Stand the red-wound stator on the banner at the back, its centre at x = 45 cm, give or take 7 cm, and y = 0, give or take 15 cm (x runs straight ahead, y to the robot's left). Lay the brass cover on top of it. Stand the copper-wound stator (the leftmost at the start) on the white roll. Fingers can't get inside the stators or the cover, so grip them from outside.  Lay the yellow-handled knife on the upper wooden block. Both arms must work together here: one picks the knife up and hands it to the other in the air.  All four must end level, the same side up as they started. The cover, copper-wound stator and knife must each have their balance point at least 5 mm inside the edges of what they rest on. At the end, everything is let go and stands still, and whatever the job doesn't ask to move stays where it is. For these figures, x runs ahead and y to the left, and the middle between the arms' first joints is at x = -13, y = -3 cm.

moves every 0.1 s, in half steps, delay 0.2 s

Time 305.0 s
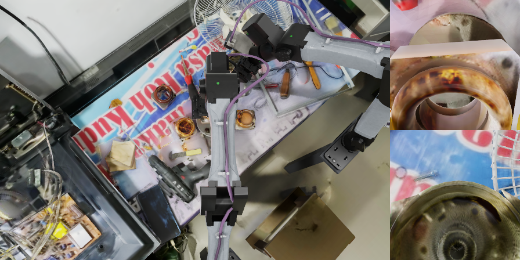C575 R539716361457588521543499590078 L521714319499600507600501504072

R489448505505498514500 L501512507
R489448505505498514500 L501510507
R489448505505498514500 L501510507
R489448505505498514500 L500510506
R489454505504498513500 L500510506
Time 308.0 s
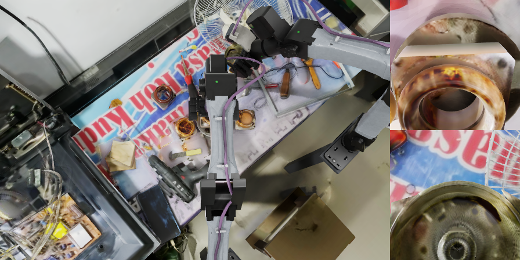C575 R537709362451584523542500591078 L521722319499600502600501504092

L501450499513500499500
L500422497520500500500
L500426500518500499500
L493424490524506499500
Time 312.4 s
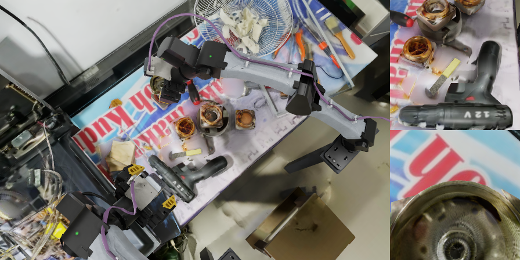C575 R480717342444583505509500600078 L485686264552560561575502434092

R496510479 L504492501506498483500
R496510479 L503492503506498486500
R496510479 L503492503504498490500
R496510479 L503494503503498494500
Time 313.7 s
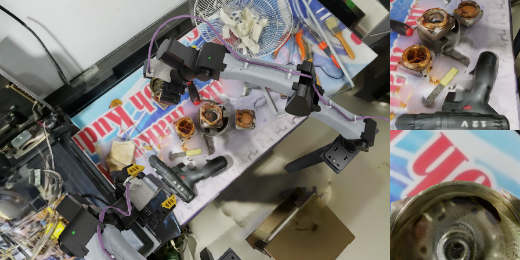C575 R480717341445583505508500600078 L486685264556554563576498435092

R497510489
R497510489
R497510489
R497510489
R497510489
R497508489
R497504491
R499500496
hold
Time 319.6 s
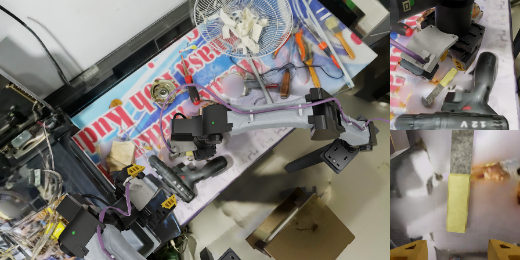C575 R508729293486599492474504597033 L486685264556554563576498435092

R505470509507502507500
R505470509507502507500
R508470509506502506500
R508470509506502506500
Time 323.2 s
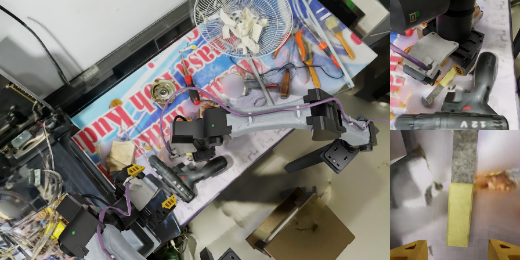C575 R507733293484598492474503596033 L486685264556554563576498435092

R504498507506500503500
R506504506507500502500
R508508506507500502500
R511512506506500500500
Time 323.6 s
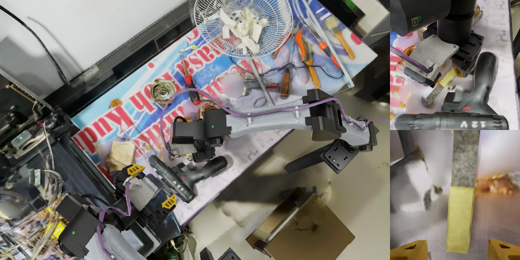C575 R507734293483598492474503596033 L486685264556554563576498435092

R513514507507500499500
R508512509506500500500
R508514509506500500500
R511518509507500499500
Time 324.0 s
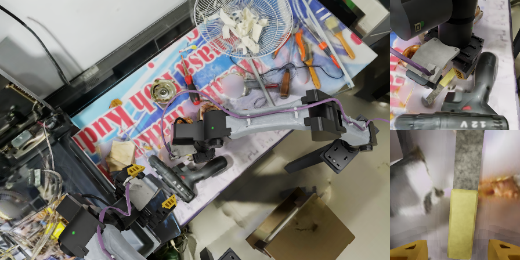C575 R507736292482598492473503596033 L486685264556554563576498435092

R511520509507500499500
R511520509507500499500
R511522509507500499500
R511522509506500497500
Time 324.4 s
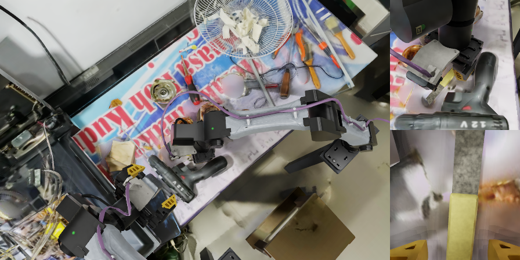C575 R507737292482598492473503596033 L486685264556554563576498435092

R511524509506500497500
R514526509506500497500
R514532509507500496500
R515528510507500496500
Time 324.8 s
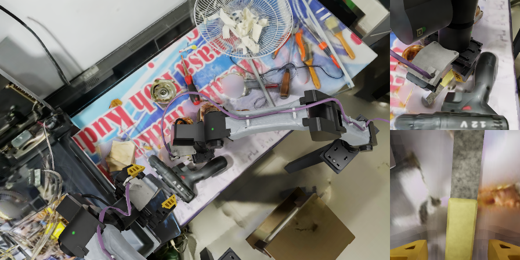C575 R506738292481598492473502596033 L486685264556554563576498435092

R515524507506500494500
R517524509506500494500
R517524509506500494500
R517524509506500494500
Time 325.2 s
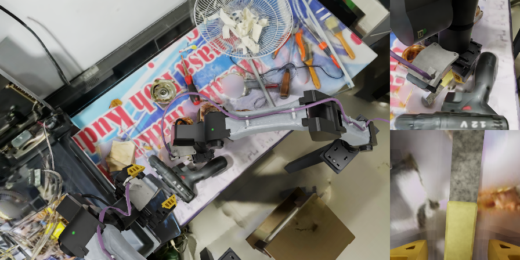C575 R506739292480598492473502596033 L486685264556554563576498435092

R517524509506500494500
R518524507506500494500
R500500500500500500500
hold
R500498500
hold
R501498501501500499476
R501500501501500499476
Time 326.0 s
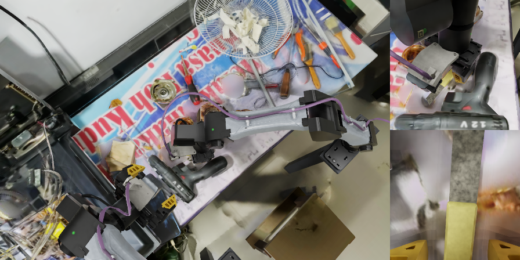C575 R506739292480598492473502596033 L486685264556554563576498435092

R501500501501500499490
R501498501501500499494
R501500501501500499494
R501500501501500499494
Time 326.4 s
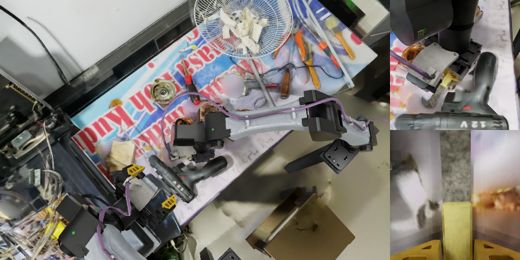C575 R506739292480598492473502596016 L486685264556554563576498435092

R501476501501498501490
R501452501
R501424501503494503490
R500398503503492506490
R507396502504492504490
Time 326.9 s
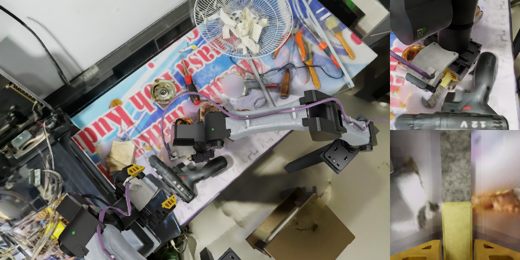C575 R505737292479597492473502596016 L486685264556554563576498435092

R517388503503490503490 L506502506503502497460
R520376503503490503490 L511504514506504494460
R520372503503490506490 L514506517507504493472
R534370509501478504490 L523510533516506488492
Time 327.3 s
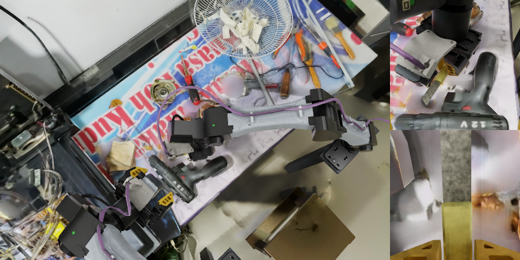C575 R503728292477597492469500595016 L486685264556554563576498435064

R551376518503466500490 L534516550523510483495
R562396524503458497490 L537520562529512481500
R566414525501456496490 L533522566529512481500
R556434524500468497490 L517516550524506488500
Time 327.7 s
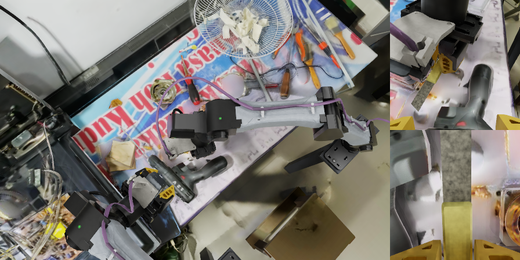C575 R504715292476597491458498591016 L491686267561546564574495433046

R548448521499472496490 L515516544520504492500
R544456516497476497490 L515516541518504496500
R544460514497478497490 L516518540516504496500
R535458513497484500490 L512516533513502496500
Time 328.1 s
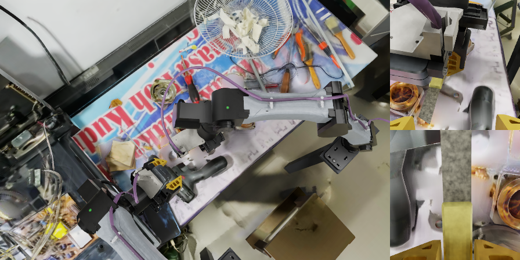C575 R509710295480597489444498583016 L495689273567536565571495430046

R537458512497488500490 L508516528509502497500
R538462511496490499490 L507514527507500499500
R538466511497490497490 L508516526508502500500
R537468512497490497490 L509516524508502500500
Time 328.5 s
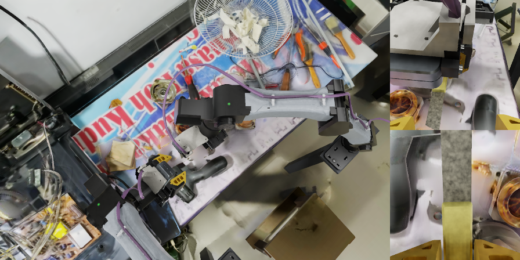C575 R511709296481597487437498578016 L497691276568533565570496429046

R535468511497494497490 L507508521507502502500
R535468511497494497490 L507508521507502502500
R537466512497494497490 L509508521508502503500
R535464511496494499490 L508506517507502502500
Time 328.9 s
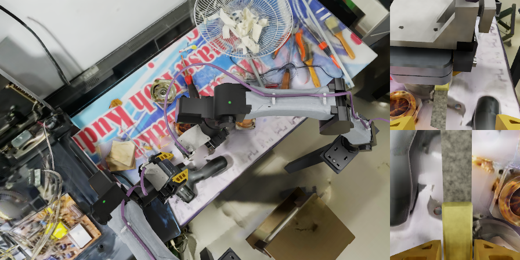C575 R512709296482598487434498575016 L498693278569532565570495429046

R534464509 L507502516508502503500
R532464508 L503494514510500504500
R531466506 L503494511510502504500
R528466506 L504492510510502504500
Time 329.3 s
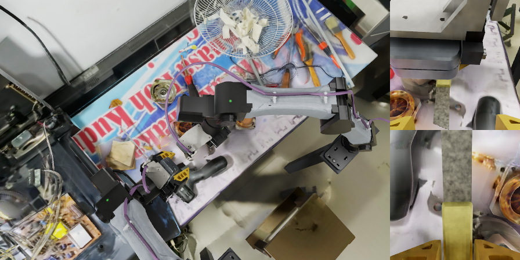C575 R513709297483598487431498573016 L499695279569532565570494429046

R528466506 L504488510510502504500
R527466508 L504488510510502504500
R527466508 L504490510510502504500
R527466508 L504490510510502504500
R527466508 L504490510510502504500
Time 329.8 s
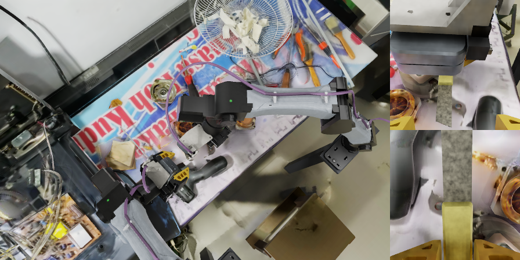C575 R513709297483598486431498572016 L499696279568532565571493430046

R527466508496502499504 L504488510510502504500
R527466508 L504488510510502504500
R524470505496502499490 L505488509510504504500
R521476502 L505490509510504504500
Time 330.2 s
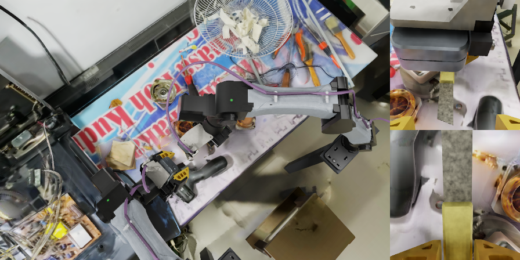C575 R513709297483598486431499572016 L499696279568532566571493430046

R520480503497502497504 L504488510510504504500
R520480503 L504488510510502504500
R517480503499502499490 L504488510510502504500
R517480503 L505488509510504504500
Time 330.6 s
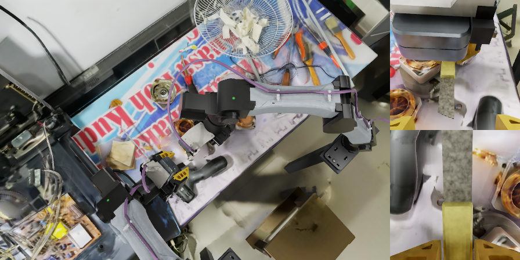C575 R514707297483598486431499572016 L499696279568532566571493430046

R517480503499502499504 L505490509510504504500
R517480503 L505488509510504504500
R517480503499502499490 L505488509510502504500
R517480503 L505488509510504504500
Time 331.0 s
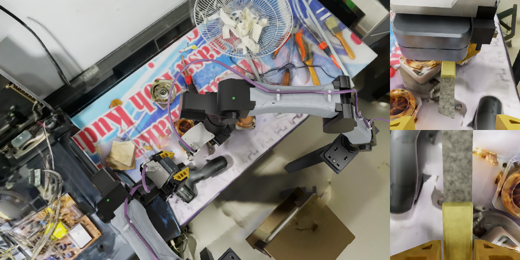C575 R514707297483598486431499572016 L499696279568532566571493430046

R517480503 L505490509510504504500
R517480503 L505488509510504504500
R517480503 L505488509510502504500
R517480503 L505488509510502504500
R517480503 L514502517511502506500
R514482503 L522516526511502506500
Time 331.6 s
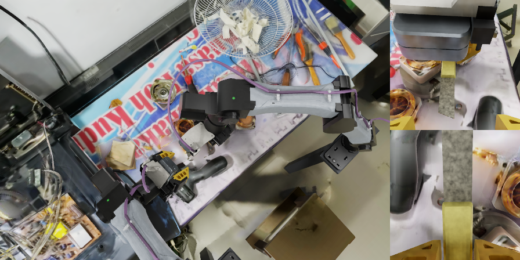C575 R514707297484598486431499572016 L499696279568532566571493430046

R511486503 L528524534511502506500
R508494503 L523520539513502507500
R506496503 L515512538514500509500
R506496503 L509506536514500509500
